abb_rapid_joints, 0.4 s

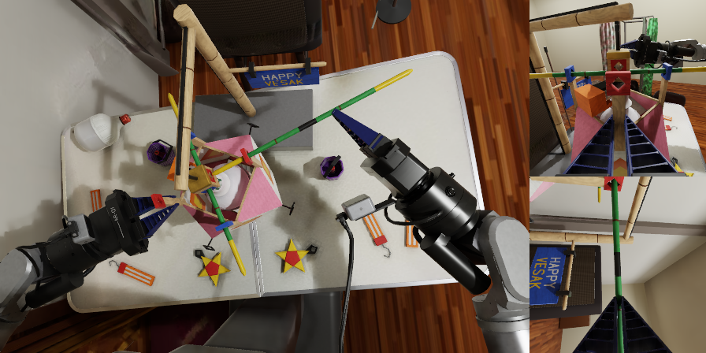R joints 3 -57 1 -106 14 -38 -114, 433 -220 419, 62 77 15, -16 -6 99, 8. L joints 11 60 -10 -130 -37 -28 7, 303 76 366, 42 -91 0, -91 -42 -1, 14. Camera 284 -201 903, 11 19 -98, 0 -98 -19
T_ROB_R: MoveAbsJ [2.6,-56.8,0.8,-105.6,14.0,-38.0,-114.1], vmax, fine, tool0;
T_ROB_R: g_MoveTo 7.7;
T_ROB_L: MoveAbsJ [11.4,60.0,-10.4,-130.3,-37.5,-28.4,6.6], vmax, fine, tool0;
T_ROB_L: g_MoveTo 13.8;

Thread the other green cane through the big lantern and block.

T_ROB_R: MoveAbsJ [4.7,-55.4,2.0,-111.6,15.2,-33.5,-115.2], vmax, fine, tool0;
T_ROB_R: g_MoveTo 4.9;
T_ROB_L: g_MoveTo 0.0;
